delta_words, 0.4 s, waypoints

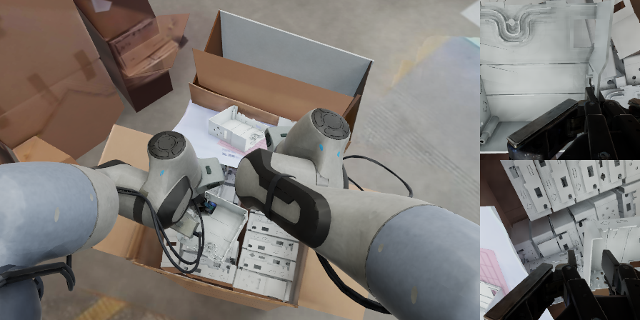R 48 811 277, -28 96 -4, -51 -19 -84, 34. L -115 901 272, 5 100 -6, -88 7 46, 3. Camera 1148, 0 91 42, 100 0 0

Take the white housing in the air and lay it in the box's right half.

R down 2 away 1 tipaway 0 L right 27 up 10 away 3 tipnear 5 cw 2 tipright 2 close 3
